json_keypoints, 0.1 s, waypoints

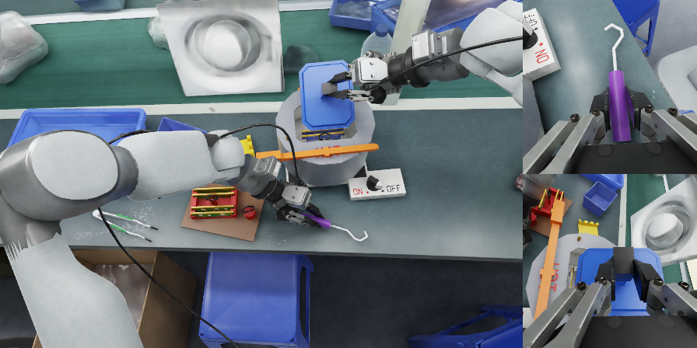R 620 9 262, 27 74 -62, 87 9 48, 22. L 425 24 26, -17 -65 -74, -96 27 -1, 18. Camera 141 34 850, 44 15 -89, 8 -99 -12
{"right": {"points": [588.6, -79.5, 336.7, 602.1, 7.4, 252.4, 638.8, 11.1, 272.5]}, "left": {"points": [445.8, 101.4, 114.8, 406.8, 29.0, 25.3, 443.2, 18.8, 25.7]}}

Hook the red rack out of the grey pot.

{"right": {"points": [589.0, -79.7, 337.6, 611.9, 8.2, 258.5, 629.4, 9.9, 268.1]}, "left": {"points": [446.8, 100.8, 99.3, 399.7, 29.8, 10.6, 452.0, 15.6, 10.7]}}
